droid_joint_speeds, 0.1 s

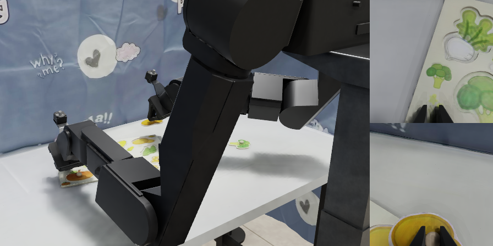R joints -38 6 51 -73 -29 -31 49, 585 -23 66, 72 15 -68, 22 -98 2, 12. L joints 16 -10 1 82 10 -3 -55, 532 274 18, 69 -1 -72, -1 -100 0, 10. Camera -411 609 510, 74 -56 -37, -60 -80 0

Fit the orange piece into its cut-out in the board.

[0.04, -0.22, 0.01, 0.11, 0.19, -0.46, -0.02, 1.00, 0.00, 0.00, 0.00, 0.00, 0.00, 0.00, 0.00, 0.90]
